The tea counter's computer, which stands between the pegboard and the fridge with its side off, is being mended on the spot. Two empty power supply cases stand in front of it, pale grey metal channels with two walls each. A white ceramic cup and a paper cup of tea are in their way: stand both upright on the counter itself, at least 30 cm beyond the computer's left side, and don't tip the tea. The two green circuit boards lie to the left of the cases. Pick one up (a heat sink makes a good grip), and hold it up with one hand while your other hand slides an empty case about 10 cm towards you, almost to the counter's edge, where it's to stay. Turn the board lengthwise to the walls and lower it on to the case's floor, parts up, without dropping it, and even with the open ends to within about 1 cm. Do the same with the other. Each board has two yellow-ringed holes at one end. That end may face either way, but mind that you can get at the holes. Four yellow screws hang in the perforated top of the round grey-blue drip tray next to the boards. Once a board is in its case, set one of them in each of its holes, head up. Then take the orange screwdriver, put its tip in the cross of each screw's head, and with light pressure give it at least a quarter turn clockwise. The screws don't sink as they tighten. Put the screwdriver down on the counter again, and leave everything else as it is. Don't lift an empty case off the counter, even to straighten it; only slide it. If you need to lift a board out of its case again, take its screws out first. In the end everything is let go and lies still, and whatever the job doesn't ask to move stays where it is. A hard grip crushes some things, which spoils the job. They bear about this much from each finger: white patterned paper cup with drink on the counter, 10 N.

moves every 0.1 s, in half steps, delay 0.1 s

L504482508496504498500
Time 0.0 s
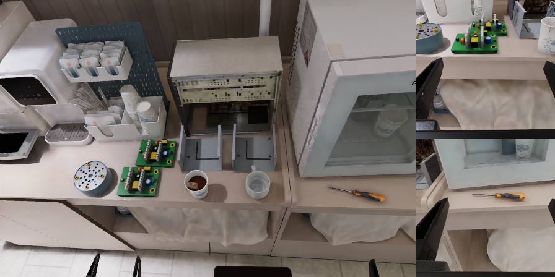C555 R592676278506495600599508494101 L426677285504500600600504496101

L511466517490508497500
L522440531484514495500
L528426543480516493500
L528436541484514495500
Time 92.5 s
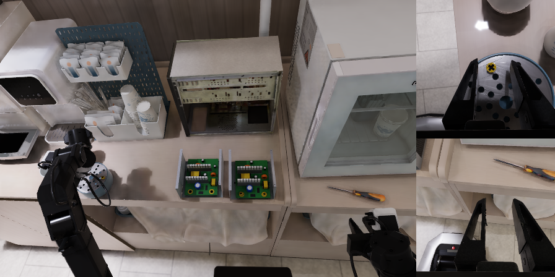C555 R577673301500558582600499501028 L367693351437577510516499599029

L500514500500482500492
L500518502498488500492
L500516500498492500493
L500518502
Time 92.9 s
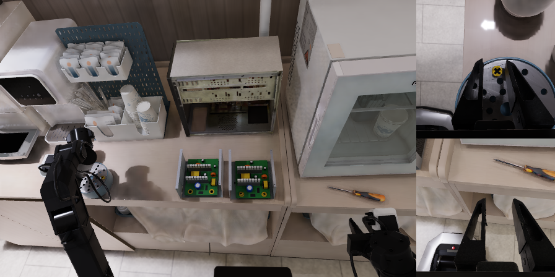C555 R577673301500558582600499501028 L366695350436577503505500600020

L502512502
L502506500
L502504500500500502495
L502504500500500500495
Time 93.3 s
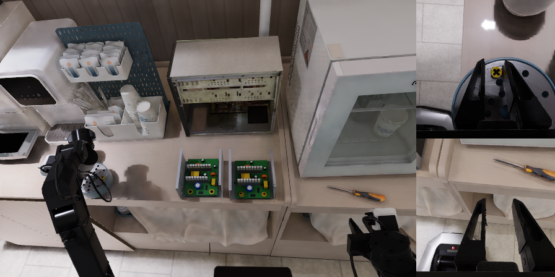C555 R577673301500558582600499501028 L366696351436577503504500600016

L504502500500500500493
L502500502500500500494
L502500500500502500495
L502500500500502500495
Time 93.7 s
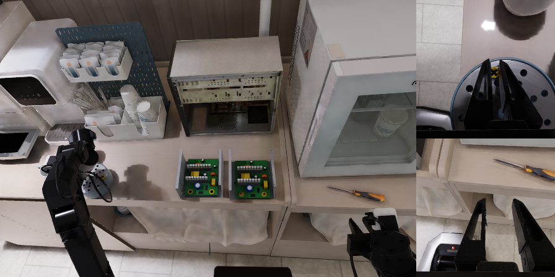C555 R577673301500558582600499501028 L366697351436577503504499600007

L502502500500500500495
hold
hold
hold
L502500500500500500506
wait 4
L500500500500500500532
L500500500498500500532
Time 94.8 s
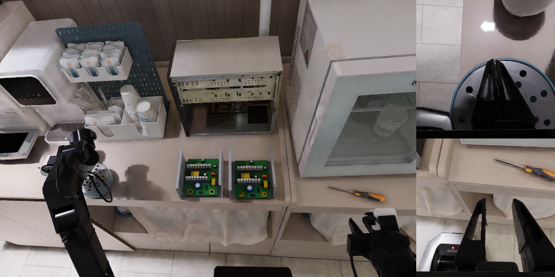C555 R577673301500558582600499501028 L366697351436576503504499600005

L500500500500500500521
L496500500
L496498502
hold
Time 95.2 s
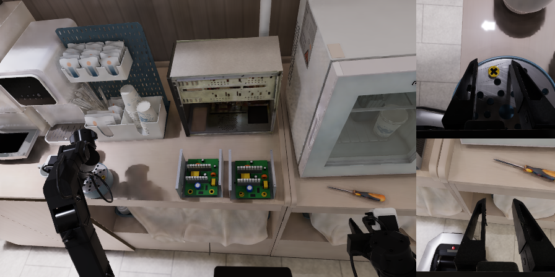C555 R577673301500558582600499501028 L367697351436577503505500600031

hold
L500484500
L504468500
L538458506500508500500
L571458508502514500500
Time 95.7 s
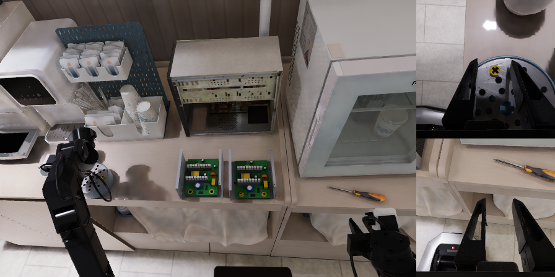C555 R577673301500558582600499501028 L368693350436577502505501600031

L605458515502522500500
L613460512502524500500
L580494508500516500500
L544522504500510502500
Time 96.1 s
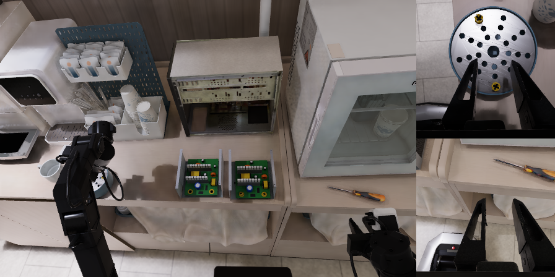C555 R577673301500558582600499501028 L386687353438577512518500598031

L516532499
L504528496
L500512498
L498504498
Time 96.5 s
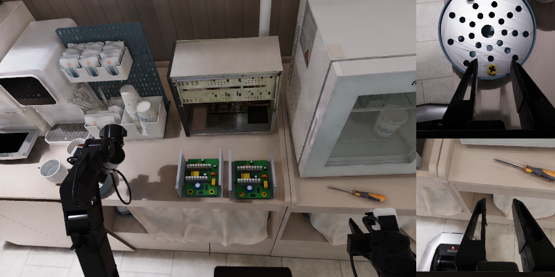C555 R577673301500558582600499501028 L390692353438577513521500598031

hold
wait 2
L500502500500508500500
L500504500500516500500
L502506498502530500495
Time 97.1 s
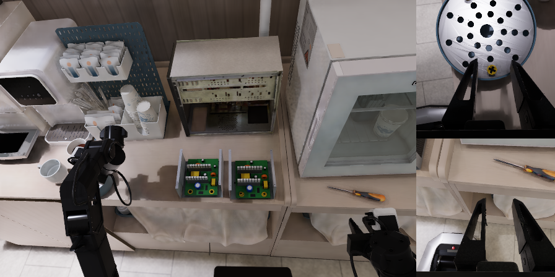C555 R577673301500558582600499501028 L390693354438577515525501597031

L504506500502542500495
L502508494500540500492
L498510492500536498493
L498512494500522498494
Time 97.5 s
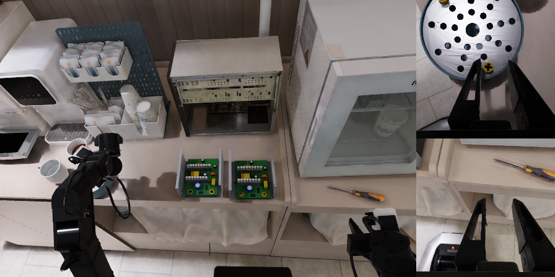C555 R577673301500558582600499501028 L391694355445577532551501586023

L496512494502508500500
L500516498
L500516496
L500510498
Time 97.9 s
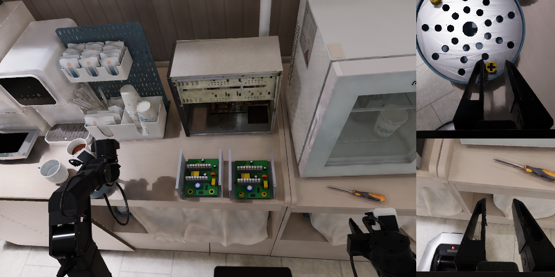C555 R577673301500558582600499501028 L391697354447576537557500582020

L500506498
L500502500500500498495
L500502500500500498495
L498500500500500500492
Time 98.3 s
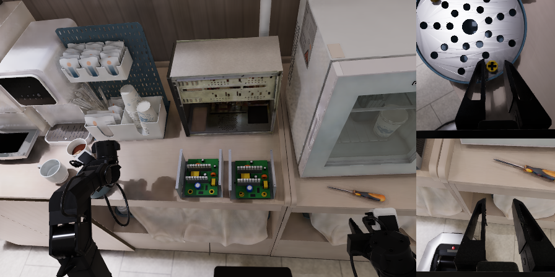C555 R577673301500558582600499501028 L391697354447577537557500582016

L498500500500500500493
L500500500500500500495
L500500500500500500495
L500500500500500500495
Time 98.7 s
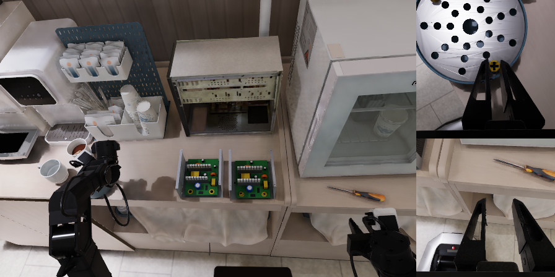C555 R577673301500558582600499501028 L391697354447577537557500582010

L500500500500500500495
L500500500500500500506
hold
hold
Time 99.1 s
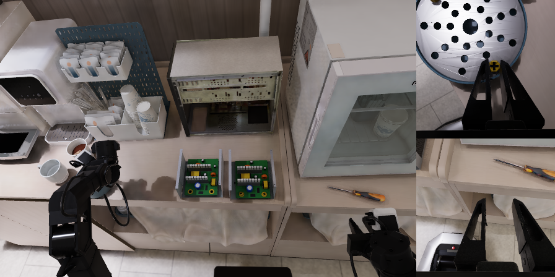C555 R577673301500558582600499501028 L391697354447577537557500582010

hold
L500488500
L500476500
L502460500
L502448500502502500500
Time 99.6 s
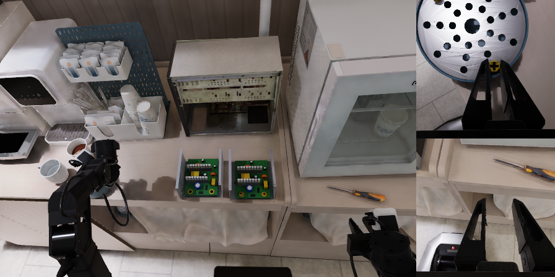C555 R577673301500558582600499501028 L391696353448577536557501582010

L537462472502520500500
L571482440502538500500
L594500425500546500500
L601508431500546500500
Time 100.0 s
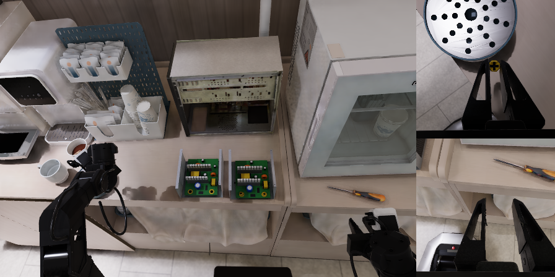C555 R577673301500558582600499501028 L399689347454577545569500572010

L588510450500540500500
L574508462500534500500
L588506468500540500500
L610508462500552498500
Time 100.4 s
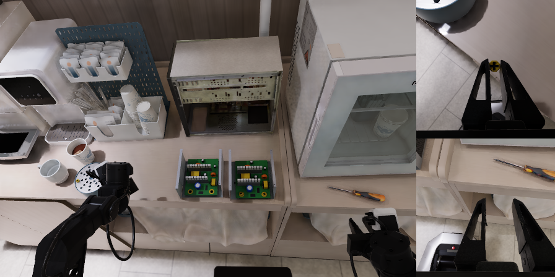C555 R577673301500558582600499501028 L415691338467577555586500551010

L632510461500562498500
L638510461500564500500
L637510467500562500500
L629508474502558500500
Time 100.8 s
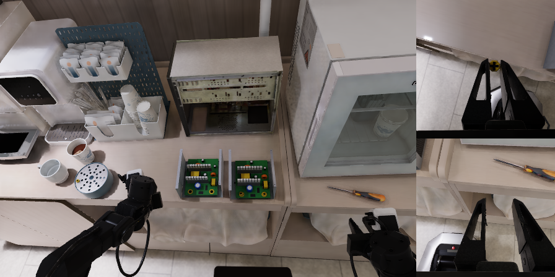C555 R577673301500558582600499501028 L440693332492577563599500512010

L603508485502546498500
L582508490500536498500
L588512500498540500500
L610510507498548500500
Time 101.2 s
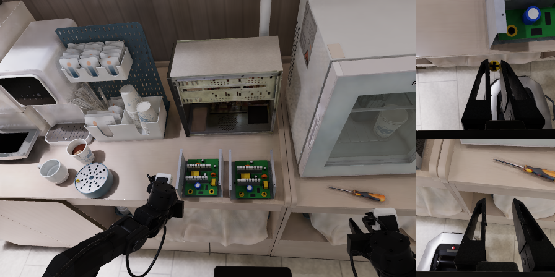C555 R577673301500558582600499501028 L462695328515577562597500477010

L611508520500546500500
L601508527502540500500
L565514527502522500500
L537518524500510498500
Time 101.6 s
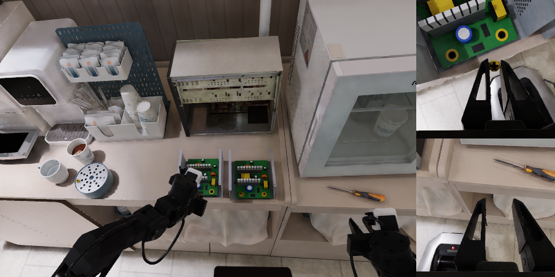C555 R577673301500558582600499501028 L478696332529577557589500454010

L517518515
L511514513
L506512508
L506514504
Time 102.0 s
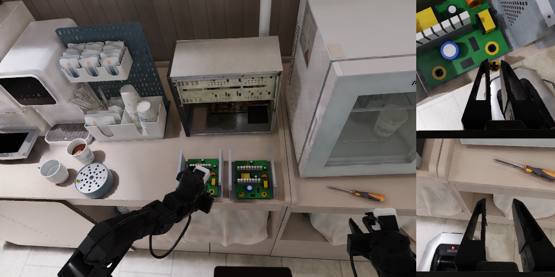C555 R577673301500558582600499501028 L482699335532577556587499451010

L504510500
L502508498
L500504498
hold
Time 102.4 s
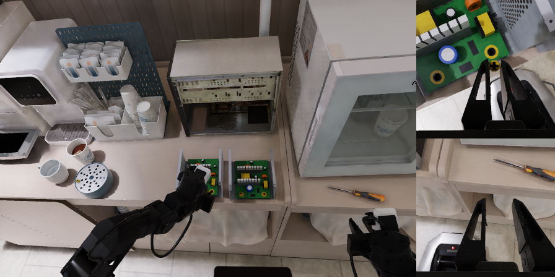C555 R577673301500558582600499501028 L483700336532576556587499451010

L502504498
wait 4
L504502508
L509504516
L511506519
L511504519
L507506514
